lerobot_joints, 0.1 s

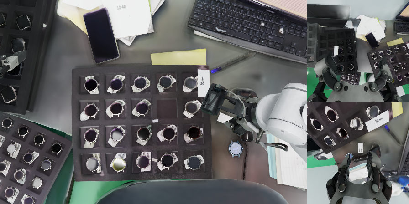R joints -58 -36 55 -123 -29 -15 87, 332 -187 135, 13 26 -96, 90 -43 0, 50. L joints 80 -52 -111 -124 37 -5 -77, 455 356 315, 77 -19 -61, -25 -97 -1, 121. Camera 205 19 991, 18 0 -98, 0 -100 0
{"right_j1.pos": -58.4, "right_j2.pos": -35.7, "right_j3.pos": 55.2, "right_j4.pos": -123.3, "right_j5.pos": -29.3, "right_j6.pos": -15.4, "right_j7.pos": 86.5, "right_grip.pos": 42, "left_j1.pos": 80.4, "left_j2.pos": -51.9, "left_j3.pos": -111.5, "left_j4.pos": -124.2, "left_j5.pos": 37.2, "left_j6.pos": -5.2, "left_j7.pos": -76.5, "left_grip.pos": 100}

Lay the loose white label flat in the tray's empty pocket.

{"right_j1.pos": -57.1, "right_j2.pos": -36.1, "right_j3.pos": 53.7, "right_j4.pos": -122.8, "right_j5.pos": -29.4, "right_j6.pos": -14.8, "right_j7.pos": 87.5, "right_grip.pos": 42, "left_j1.pos": 80.4, "left_j2.pos": -51.9, "left_j3.pos": -111.5, "left_j4.pos": -124.2, "left_j5.pos": 37.2, "left_j6.pos": -5.2, "left_j7.pos": -76.5, "left_grip.pos": 100}
